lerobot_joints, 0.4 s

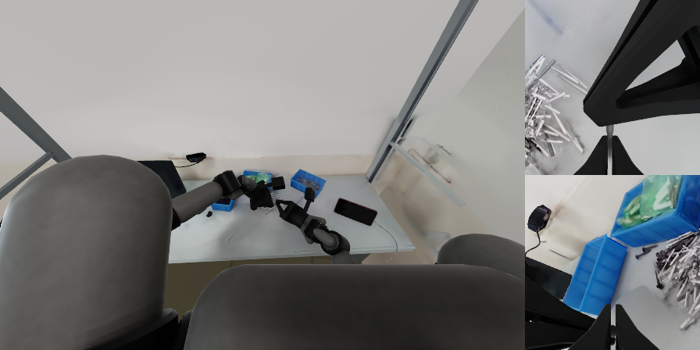R joints 34 13 -11 -123 45 29 -10, 464 -1 119, 76 61 -22, 21 -56 -80, 3. L joints -19 41 -44 -110 -4 33 -51, 460 29 109, 5 -56 -82, -100 -9 0, 2. Torso joints 700. Base. Camera 65 59 678, 70 0 -71, 0 -100 0
{"right_j1.pos": 33.5, "right_j2.pos": 13.3, "right_j3.pos": -11.3, "right_j4.pos": -123.2, "right_j5.pos": 44.6, "right_j6.pos": 29.5, "right_j7.pos": -10.4, "right_grip.pos": 3, "left_j1.pos": -19.3, "left_j2.pos": 41.4, "left_j3.pos": -44.1, "left_j4.pos": -110.4, "left_j5.pos": -3.6, "left_j6.pos": 33.3, "left_j7.pos": -51.0, "left_grip.pos": 3, "t1.pos": 699.5, "forward.pos": 0.0, "left.pos": 0.0, "turn_left.pos": 0.0}

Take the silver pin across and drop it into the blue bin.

{"right_j1.pos": 33.1, "right_j2.pos": 13.3, "right_j3.pos": -11.1, "right_j4.pos": -123.9, "right_j5.pos": 45.2, "right_j6.pos": 32.0, "right_j7.pos": -8.7, "right_grip.pos": 1, "left_j1.pos": -19.3, "left_j2.pos": 41.4, "left_j3.pos": -44.0, "left_j4.pos": -110.4, "left_j5.pos": -3.6, "left_j6.pos": 33.1, "left_j7.pos": -51.0, "left_grip.pos": 19, "t1.pos": 699.5, "forward.pos": -0.1, "left.pos": 0.0, "turn_left.pos": 0.0}
